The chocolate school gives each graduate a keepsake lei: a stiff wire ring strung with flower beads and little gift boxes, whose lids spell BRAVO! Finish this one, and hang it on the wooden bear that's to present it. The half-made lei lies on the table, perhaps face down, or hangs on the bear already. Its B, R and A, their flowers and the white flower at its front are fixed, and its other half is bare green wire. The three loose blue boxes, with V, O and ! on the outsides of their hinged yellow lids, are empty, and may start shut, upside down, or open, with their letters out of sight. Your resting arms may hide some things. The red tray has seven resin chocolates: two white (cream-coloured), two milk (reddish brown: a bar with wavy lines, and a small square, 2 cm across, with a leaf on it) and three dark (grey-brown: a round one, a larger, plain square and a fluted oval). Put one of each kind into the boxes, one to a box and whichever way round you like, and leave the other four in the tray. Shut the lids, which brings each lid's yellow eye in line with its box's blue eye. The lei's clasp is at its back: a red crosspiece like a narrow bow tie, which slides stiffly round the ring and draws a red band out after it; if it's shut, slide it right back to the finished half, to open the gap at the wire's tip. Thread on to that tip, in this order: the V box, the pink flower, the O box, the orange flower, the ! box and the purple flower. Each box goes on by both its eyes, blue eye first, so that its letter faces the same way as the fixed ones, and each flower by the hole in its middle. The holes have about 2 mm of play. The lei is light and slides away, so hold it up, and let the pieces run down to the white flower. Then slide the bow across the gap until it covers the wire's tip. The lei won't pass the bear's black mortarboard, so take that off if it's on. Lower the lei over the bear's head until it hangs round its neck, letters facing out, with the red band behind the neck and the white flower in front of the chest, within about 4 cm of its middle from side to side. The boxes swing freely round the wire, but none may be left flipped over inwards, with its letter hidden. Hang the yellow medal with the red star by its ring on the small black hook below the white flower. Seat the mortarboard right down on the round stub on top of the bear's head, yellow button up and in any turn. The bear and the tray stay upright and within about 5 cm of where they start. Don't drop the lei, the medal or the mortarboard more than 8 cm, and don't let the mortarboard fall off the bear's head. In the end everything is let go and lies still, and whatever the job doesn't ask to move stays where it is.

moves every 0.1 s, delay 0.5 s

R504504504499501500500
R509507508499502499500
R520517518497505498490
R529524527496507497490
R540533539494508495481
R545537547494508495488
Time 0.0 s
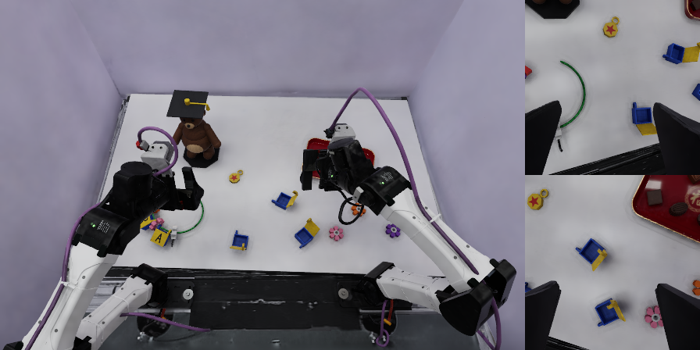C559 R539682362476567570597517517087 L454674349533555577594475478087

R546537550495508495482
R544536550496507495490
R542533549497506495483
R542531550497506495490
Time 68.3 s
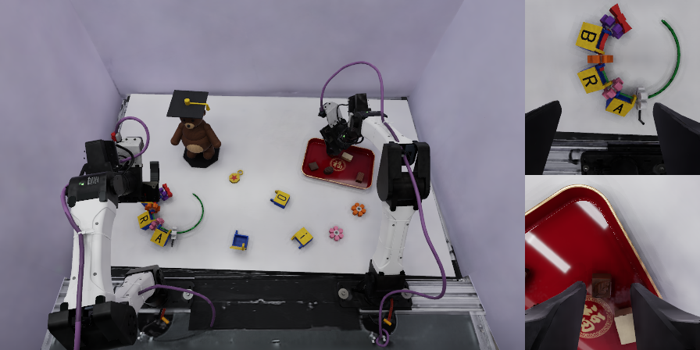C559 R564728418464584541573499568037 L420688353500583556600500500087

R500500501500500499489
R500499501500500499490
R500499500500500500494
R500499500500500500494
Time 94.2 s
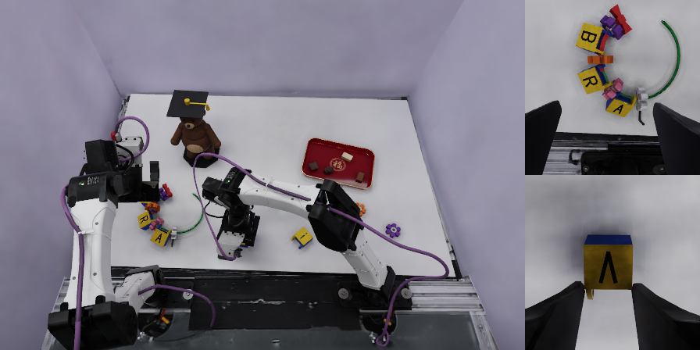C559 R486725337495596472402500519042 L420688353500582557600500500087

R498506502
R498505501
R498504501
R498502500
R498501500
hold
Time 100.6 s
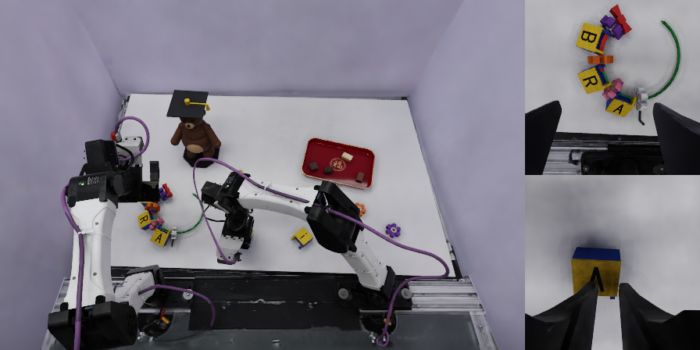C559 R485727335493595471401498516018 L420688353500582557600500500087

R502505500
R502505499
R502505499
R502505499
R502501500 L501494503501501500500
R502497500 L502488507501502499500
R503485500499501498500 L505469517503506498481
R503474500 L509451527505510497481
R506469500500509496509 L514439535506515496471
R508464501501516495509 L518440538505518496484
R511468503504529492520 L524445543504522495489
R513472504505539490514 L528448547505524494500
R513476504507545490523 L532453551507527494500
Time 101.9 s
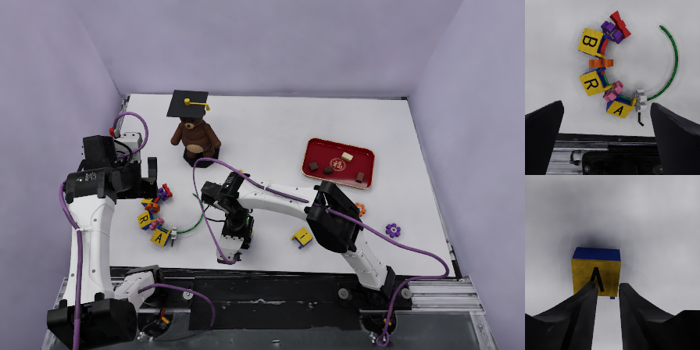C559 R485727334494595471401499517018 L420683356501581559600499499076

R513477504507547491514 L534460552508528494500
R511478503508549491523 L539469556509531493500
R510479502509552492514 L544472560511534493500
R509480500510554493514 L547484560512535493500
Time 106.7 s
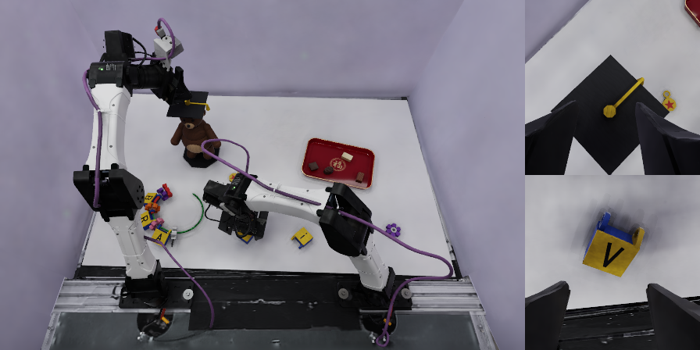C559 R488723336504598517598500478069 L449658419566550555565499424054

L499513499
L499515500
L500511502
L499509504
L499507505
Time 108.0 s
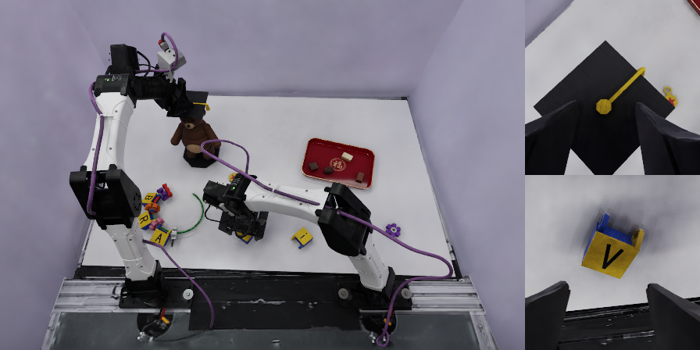C559 R488724336505598517598499478069 L449667417567551555565497424054

L500502502500500501494
L500502501500500500494
L499502501500500500487
L499502501500500500487
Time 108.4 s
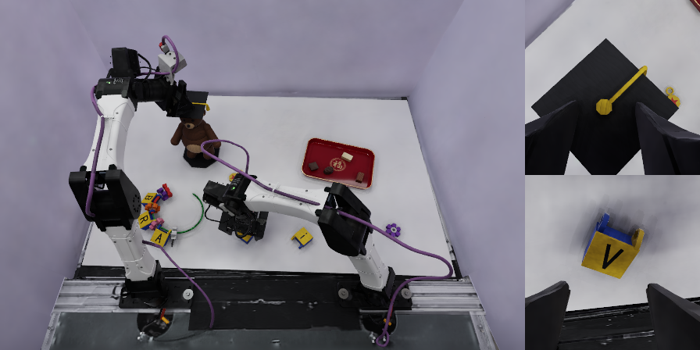C559 R488724336505598517598499478069 L449668418566550555565499424054

L500502501499500500487
L500502500499500500487
L500502500499500500487
L500502500499500500487
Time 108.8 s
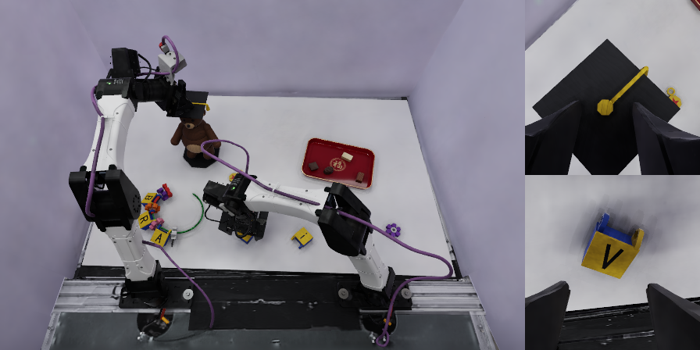C559 R488724336505598517598499478069 L449668418566550556565499424047

L500502500499500500487
L500502500499500500488
L500502500499500500490
L500502500499500500492
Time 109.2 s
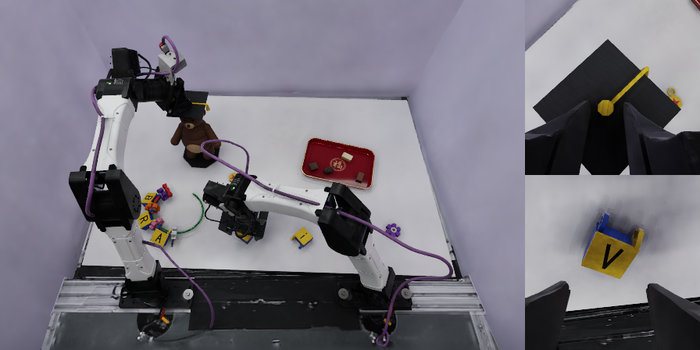C559 R488724336505598517598499478069 L449668418566550556565499424028

L500502500499500500495
L500502500499500500495
L500502500499500500504
hold
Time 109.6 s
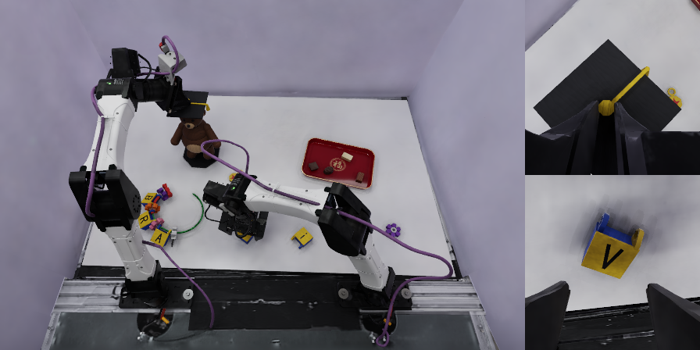C559 R488724336505598517598499478069 L449668418566550556565499424013

hold
hold
L500500500499500500490
L500499500
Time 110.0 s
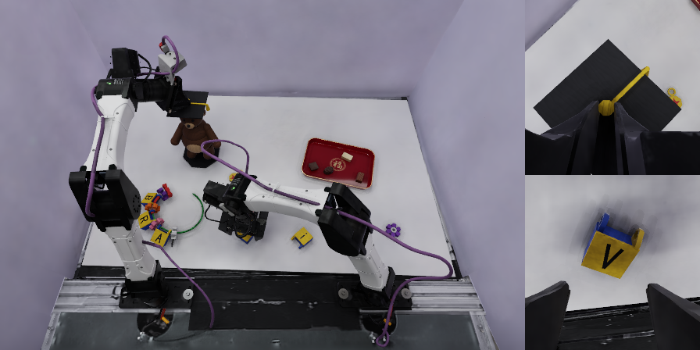C559 R488724336505598517598499478069 L449668418566550556565499424013

L500497501
L500494501
L500492501
L500491501
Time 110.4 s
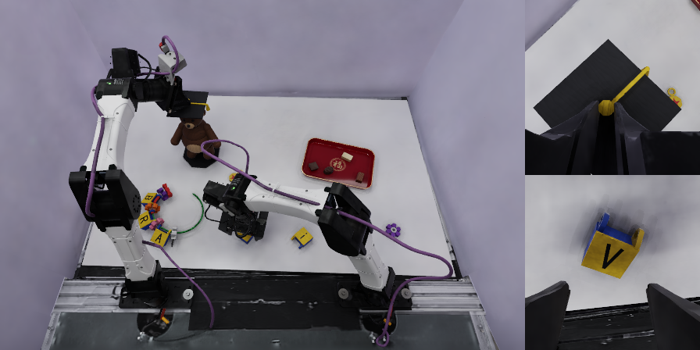C559 R488724336505598517598499478069 L449668418566550556565499424013

L500488501
L500487501
L501483501
L501480500
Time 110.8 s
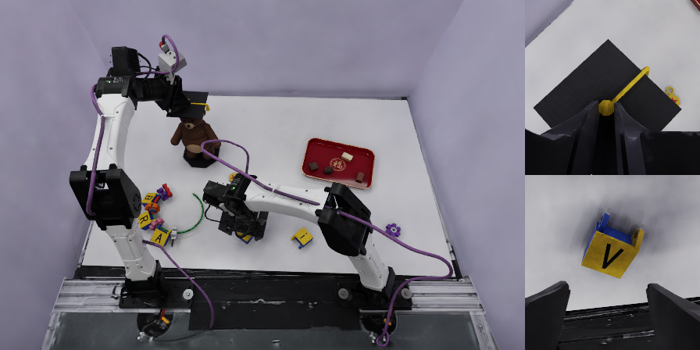C559 R488724336505598517598499478069 L449668418566551555565498424013

L501483500
L500487500
L500494499
L500497501
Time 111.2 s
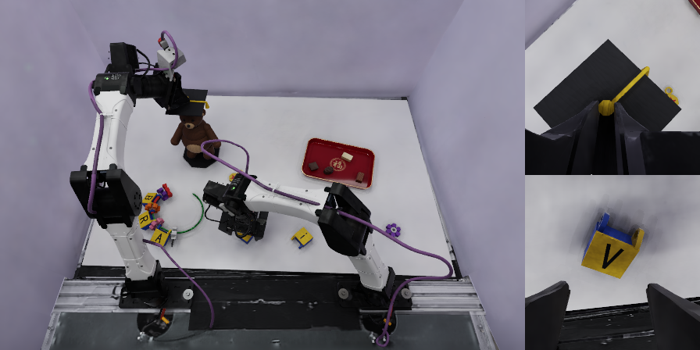C559 R488724336505598517598499478069 L449665418566551555565498424013

hold
L501498502
L501496502
L501496502
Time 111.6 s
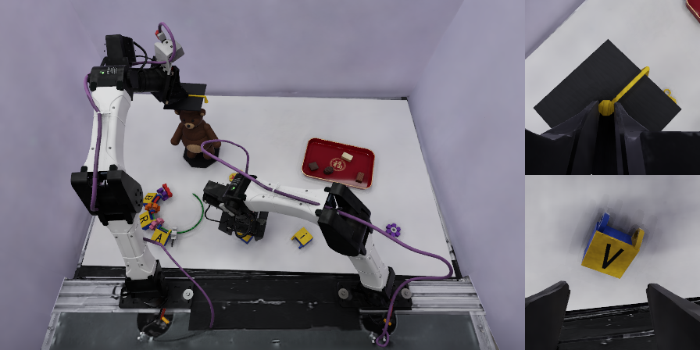C559 R488724336505598517598499478069 L449660418566551555565499424013

L500496503
L500496502
L500496502
L501497502
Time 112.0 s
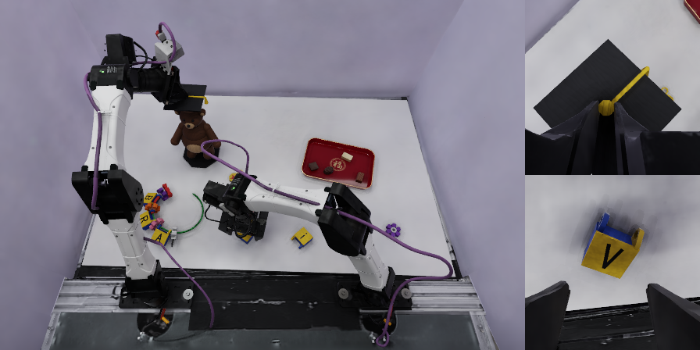C559 R488724336505598517598499478069 L449660418566552555565497424013

L500497502
L501497502
L501497502
L501498501
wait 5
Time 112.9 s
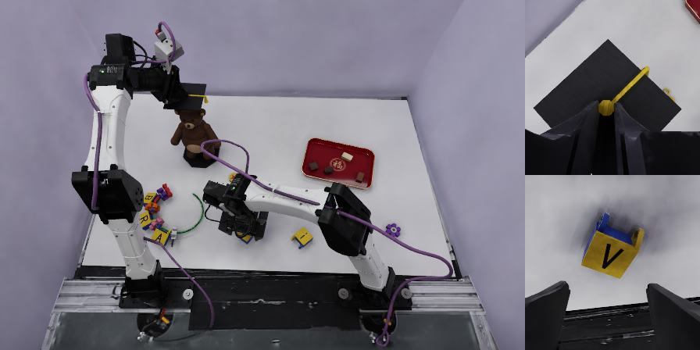C559 R488724336505598517598499478069 L449660418566551555565498424013

R505497505500500501500 L500497499
R511493511500499502500 L500493499
R525482525500498504500 L508484492
R536473539501498506500 L515479484498500501490
R548466548502497507500 L530476466495500501490
R555465549503495507500 L541472452494499502490
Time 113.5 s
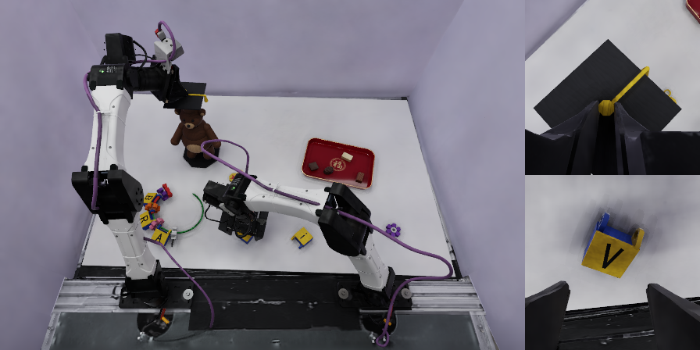C559 R489724336505598517598499478069 L448659418566551556565499424013

R561467542505492507500 L545479451493498502490
R564470537505490506500 L543480454494496502490
R567473530507490505500 L536501482495494502490
R567473528509489505500 L531526511494492502490
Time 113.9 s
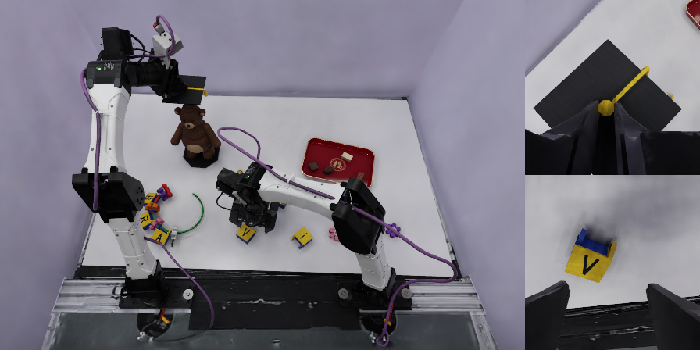C559 R498718343503599516597501477069 L450653418566548557564503423013

R570476521510489503500 L531552538493491502490
R571477517512488502500 L533564556494491501490
R573479511514488500500 L539573562496492501490
R574481506516488498500 L544575561499493500490
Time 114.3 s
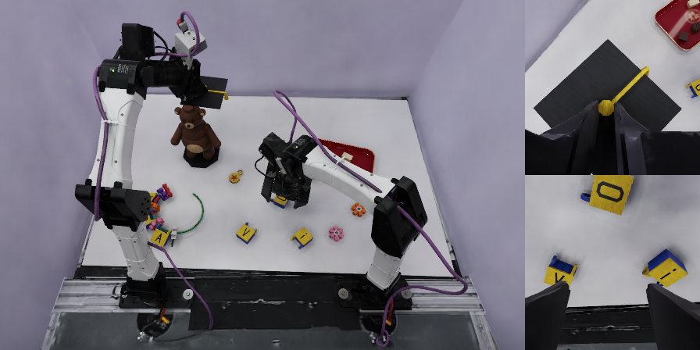C559 R519706356496598520597509478069 L467644406569549554560504420013

R574483500517488495500 L546572553501493499490
R574484496518488493500 L547566546503493499490
R569488491518488489500 L546562540504493498490
R566490488518488487500 L546563536504493497490
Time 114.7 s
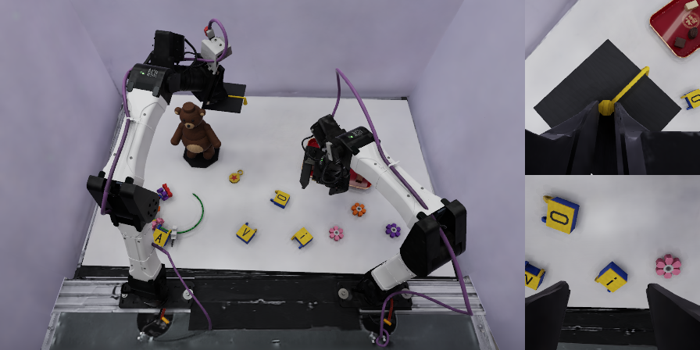C559 R545697361492595529597514483069 L479656413567553552561501421013

R548493491515488488500 L545568529503493497490
R535495497512489489500 L545571524503493497490
R517497507508490493500 L537568518503493498490
R506500513504491496500 L531562515503493498490
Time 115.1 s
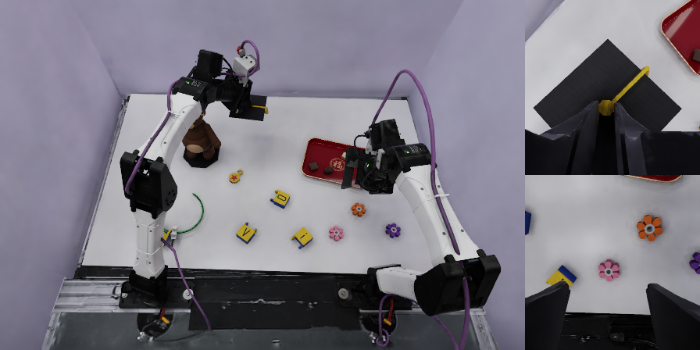C559 R574690356496589545599511488069 L497682427566554551561499421013

R501500517503494499500 L517550512503493498490
R500500517503496500500 L507540512503493497490
R500500517503497501500 L500528509503494498490
R500500517503498501500 L497520509503494498490
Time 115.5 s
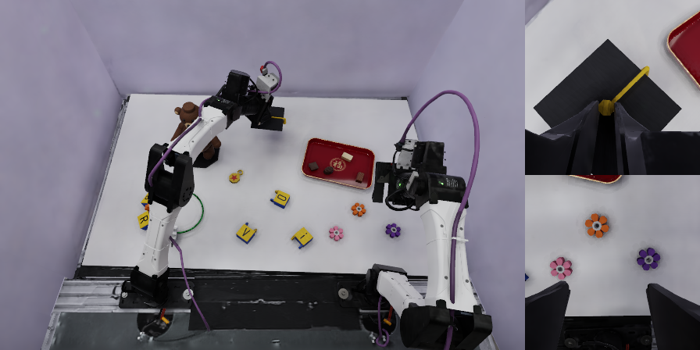C559 R587688349503584554600501493069 L510701432567553552562499421013

R500499514503499501500 L496513508502495499490
R500499510 L495510506501495499490
R500497505 L495510505500495500490
R500498502 L494511503499495501490
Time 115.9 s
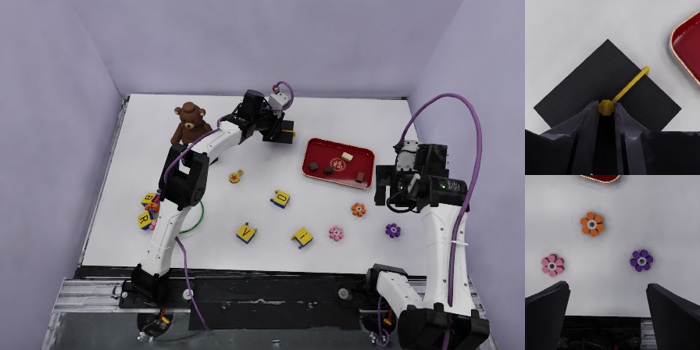C559 R588688349502583555600499498069 L518718432567553553562499422013

L494512502498495501490
L493513502498495501490
L494512501498496501490
L495510501498497501490
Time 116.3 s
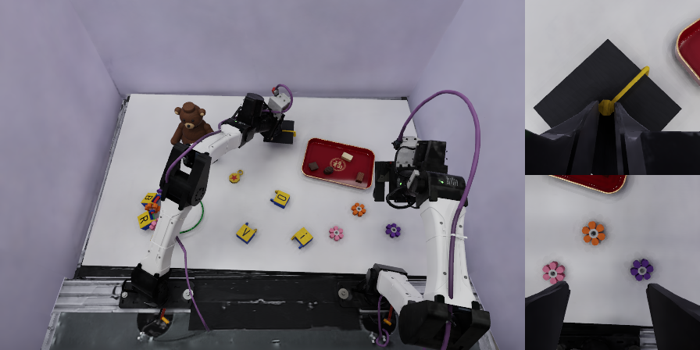C559 R588689352500582557600500500069 L518719434568549555563500422013

L497505501
hold
L499497501
L500497501
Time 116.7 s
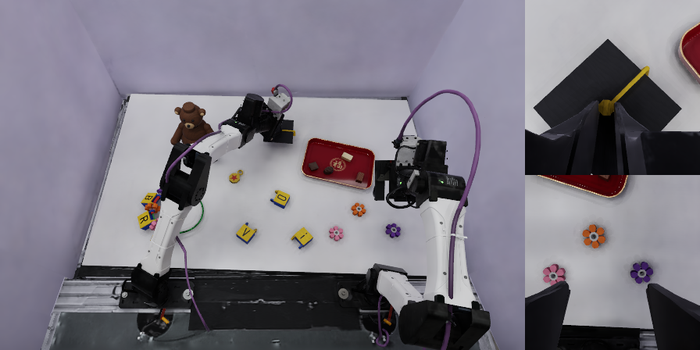C559 R588688353500582557600500500069 L518720434566550556564500424013

L500497501
L500497501
L500497500
L500497501
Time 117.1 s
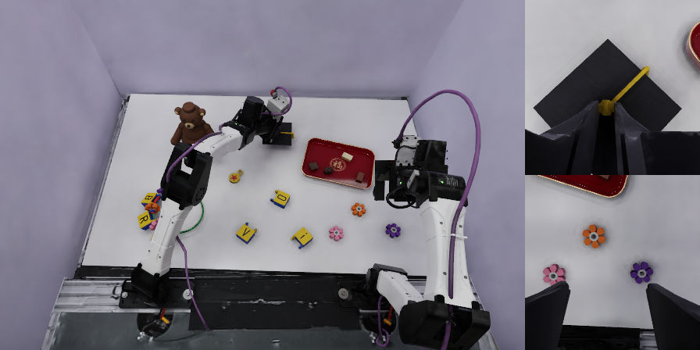C559 R588688353500582557600500500069 L517723434565551557566500425013

L500497501
L500497500
L500497500
L500498500
L500500500
L501503500
L501506500
L501508500
L501511500
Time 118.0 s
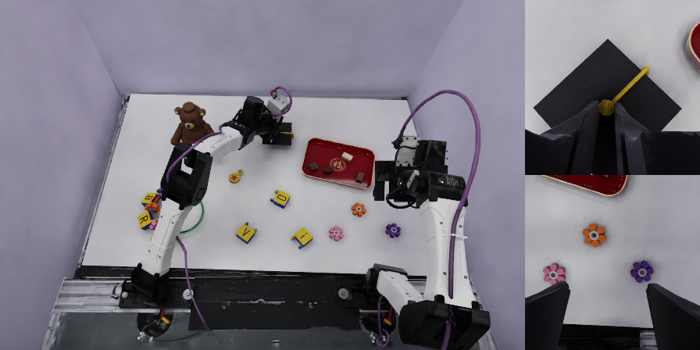C559 R588689353500582557600500500069 L517723434565551557566500425013

L500515500
L500516499
L500518498
L500518497
L500515497
L499514497
L499512497499501501519
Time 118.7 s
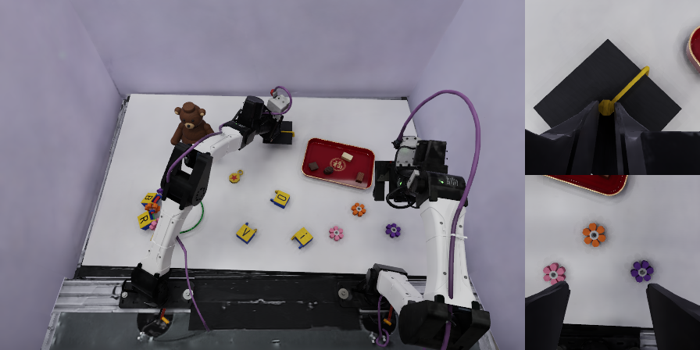C559 R588689353500582557600500500069 L517722435565550558566500425013

L500512497499501501519
L500511497499501501517
L499512497
L499512497
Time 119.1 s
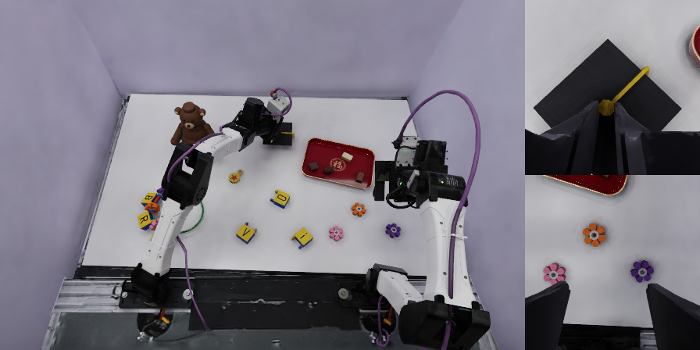C559 R588689353500582557600500500069 L517724435565550557566500425013

L499511497
L500508498
L500503498
hold
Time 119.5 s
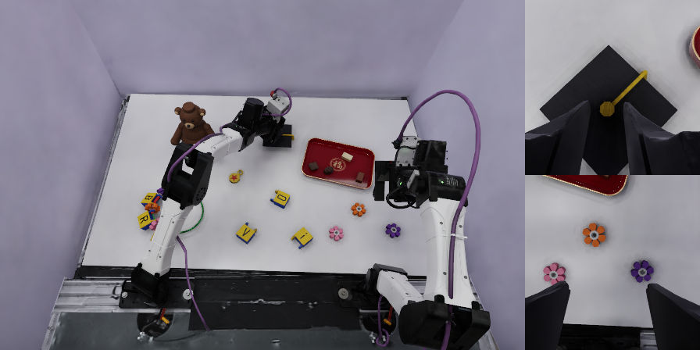C559 R588689353500582557600500500069 L517724435565549558566500425031

hold
hold
hold
L500496499
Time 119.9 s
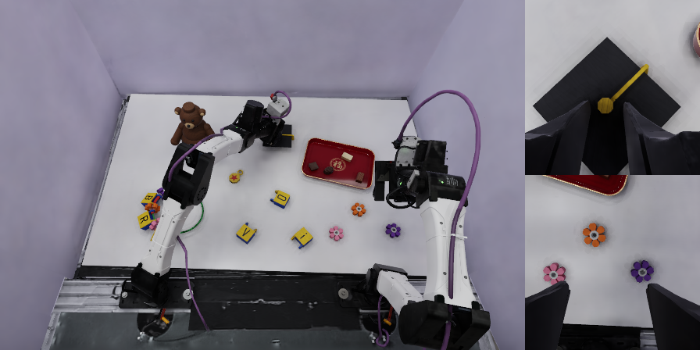C559 R588689353500582557600500500069 L517727434565551557566500425031

L500492499
L500480498
L499469498
L492459491499499501500
L485449483499498501500
L469443468500495503510
L455440457501493503510
L444441450502490504514
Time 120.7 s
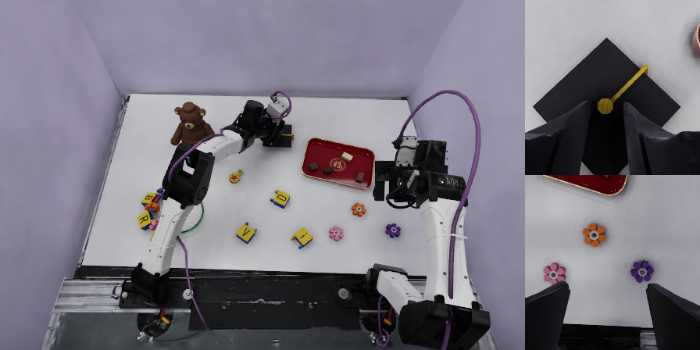C559 R588689353500582557600500500069 L517727434565551557566500425031

L438445451503489505508
L436453450503488506512
L436461449502488507508
L435467446501488508508
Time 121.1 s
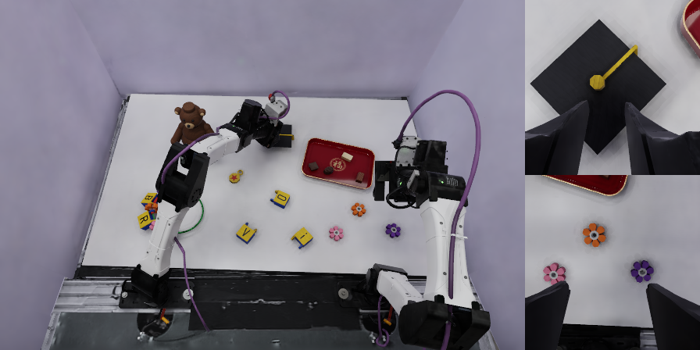C559 R588689353500582557600500500069 L511721424562557554567497425040

L435470445500488508500
L433477443499487509500
L432485442499487509500
L432498439497487510500
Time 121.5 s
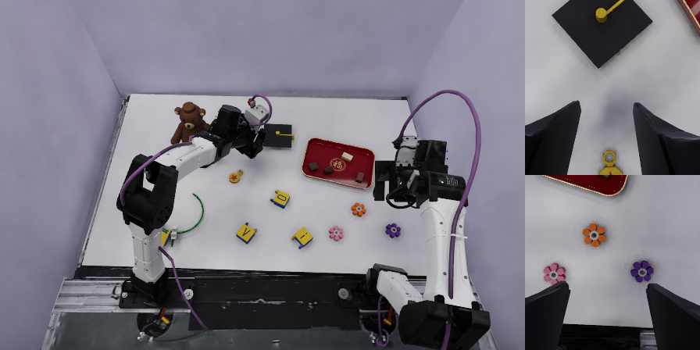C559 R588689353500582557600500500069 L493709406555559559573500431054

L431508438496488510500
L434512440495488510500
L437514442496489510500
L437514440495489510500
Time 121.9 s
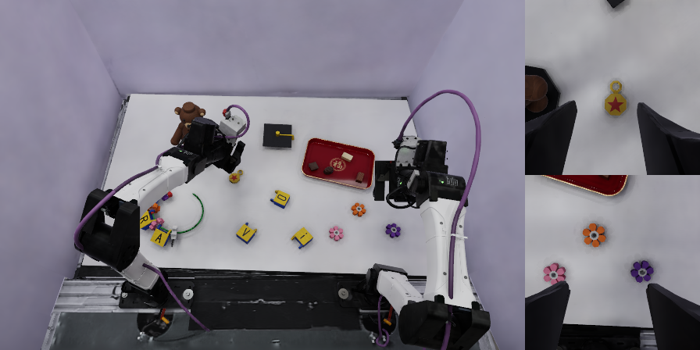C559 R588689353500582557600500500069 L477702391547561563578504437057

L436516437495490511500
L436517436494490511500
L441519435493492510500
L457521444492496508500
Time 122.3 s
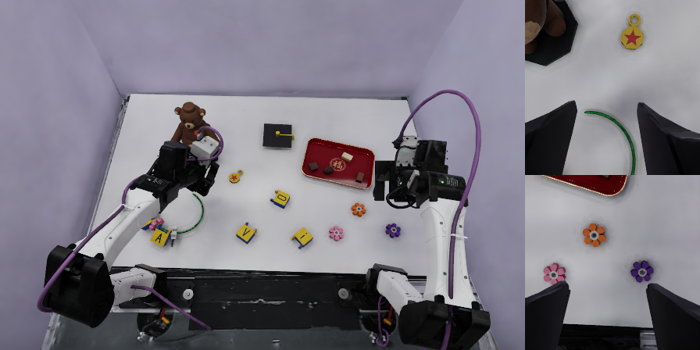C559 R588689353500582557600500500069 L457703373536565567584508446057

L471522452491499505500
L490524464491503503500
L498521473493504501500
L504517480495505500500
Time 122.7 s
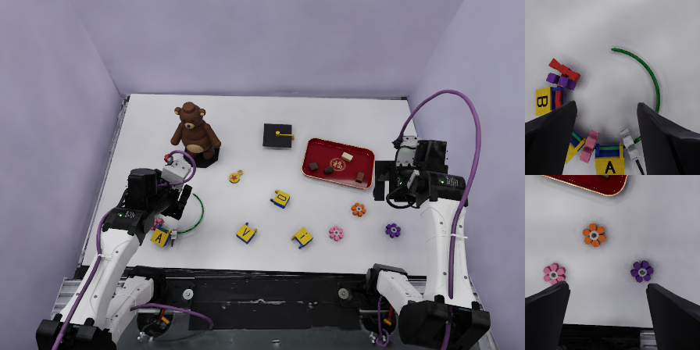C559 R588689353500582557600500500069 L437705356521566572590516458057

L503514484496504499500
L502513485497502499500
L501513485
L502513485
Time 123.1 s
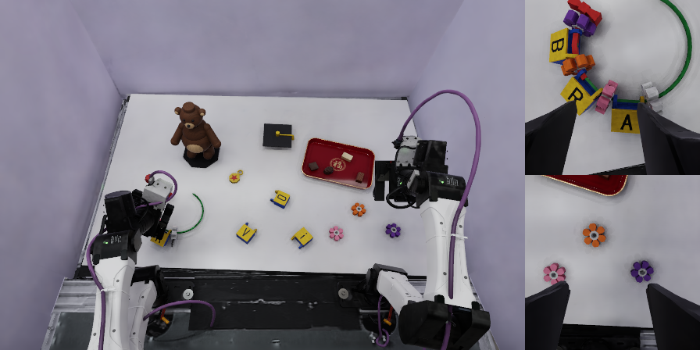C559 R588689353500582557600500500069 L426710344513570570591520464057

L502513485
L502513486
L502512486
L502510488
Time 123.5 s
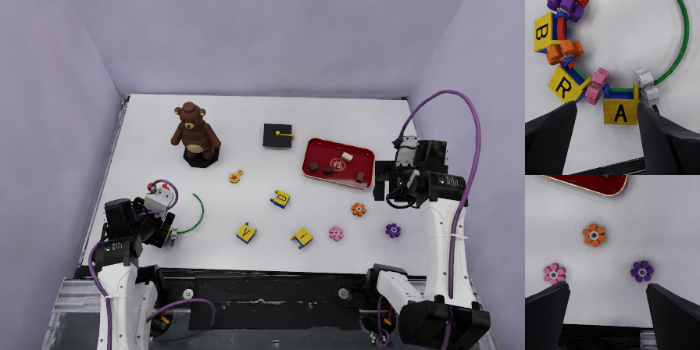C559 R588689353500582557600500500069 L426714341514571569590520461057

L503508490
L504505492
L504503493
L503502494
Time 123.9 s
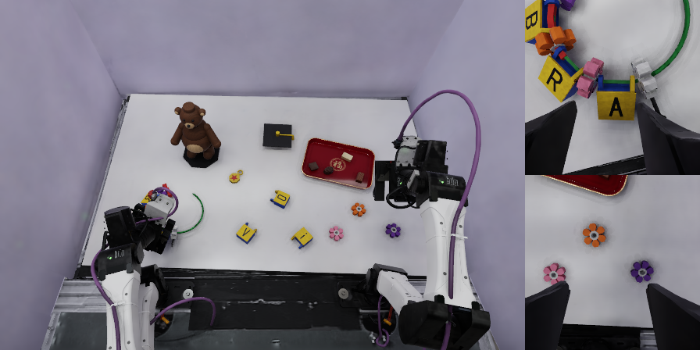C559 R588689353500582557600500500069 L426718338514571569590520461057

L503501495
L503502495
L503502495
L502501495
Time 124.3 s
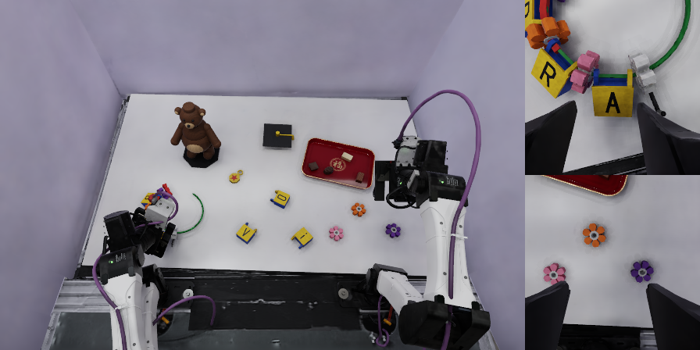C559 R588689353500582557600500500069 L425720336514572568590520460057

L502501497
L501500498
hold
hold
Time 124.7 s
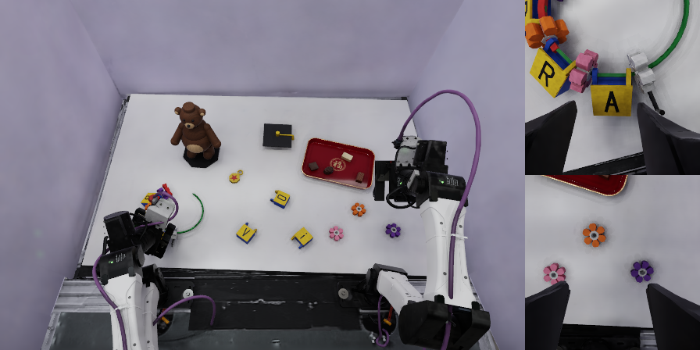C559 R588689353500582557600500500069 L426720336515572568590520460057

L500498501
L499498501
L499498501
L499498501
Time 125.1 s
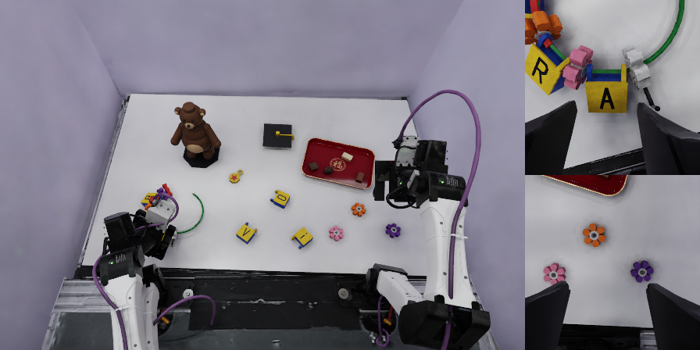C559 R588689353500582557600500500069 L426720335516573567590518460057

L499498501
L500498501
L500498501
L498502501
L497506501500500499500
L495511501500500498500
L496516501
L499517501498502498500
L501515503499503498500
L500512505
L499513505
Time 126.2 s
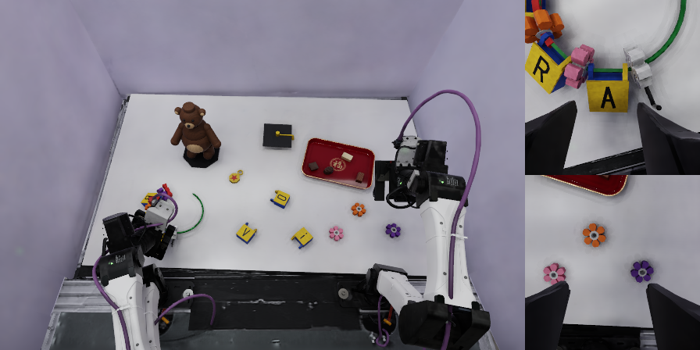C559 R588689353500582557600500500069 L425720335515572568590518461057

L499512504
L500512504
L499511504
L499510503
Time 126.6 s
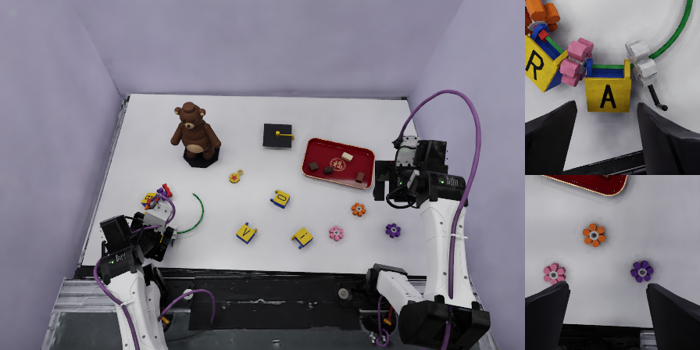C559 R588689353500582557600500500069 L425724334516573566591516461057

L500507503
L500506502
L500505502
L501506501
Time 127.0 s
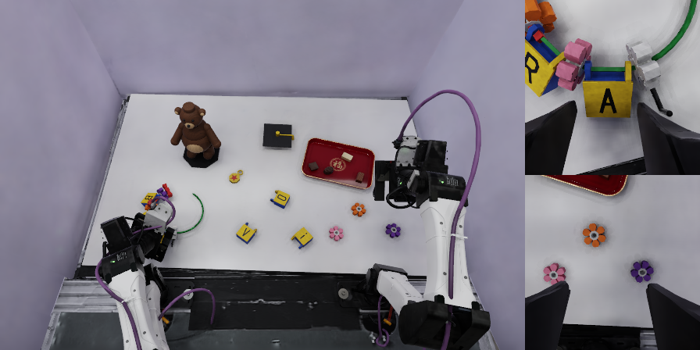C559 R588689353500582557600500500069 L424726335517573566590516460057

L501506501
L501505500
L501503500
hold
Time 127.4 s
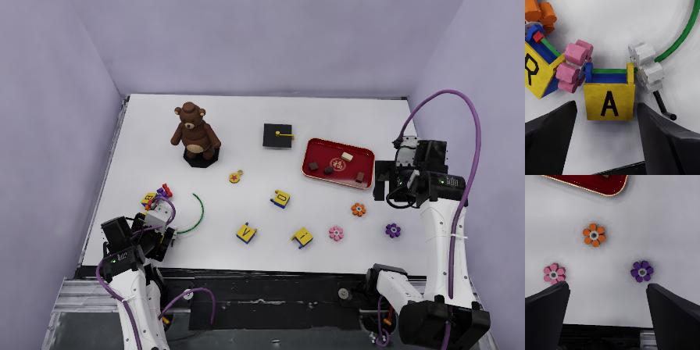C559 R588689353500582557600500500069 L424727336517572567590516460057

hold
hold
hold
L500501500
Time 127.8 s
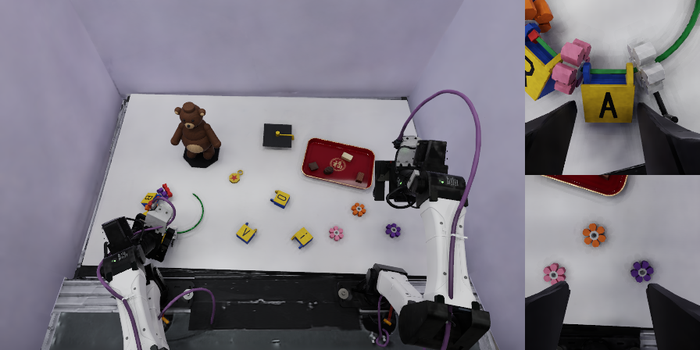C559 R588689353500582557600500500069 L424729336517573566590515460057

hold
L500504501
L500505501
L500507502500500500495
L499507502500500500495
L499505503
L499503502
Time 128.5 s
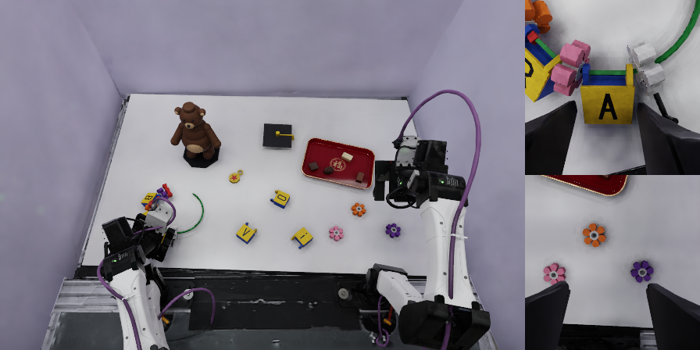C559 R588688353500582557600500500069 L424729336517573567590515460057

L500501502
hold
hold
hold
